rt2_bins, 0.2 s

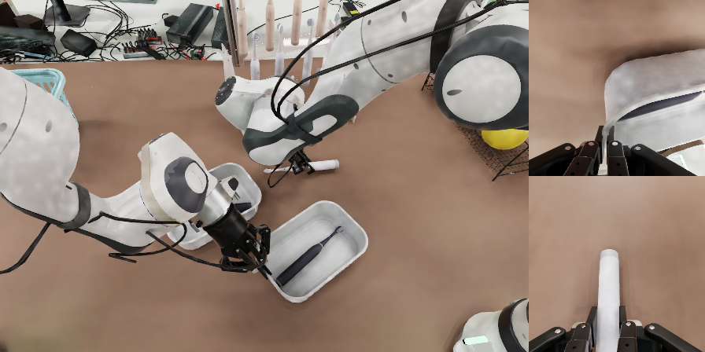R 468 -205 26, 7 -58 -81, -99 -13 1, 24. L 157 -76 63, -40 -54 -73, 56 -78 27, 7. Camera -111 -69 769, 59 -1 -80, -2 -100 0

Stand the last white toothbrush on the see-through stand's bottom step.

0 128 128 146 128 128 128 255 128 128 128 128 128 128 255
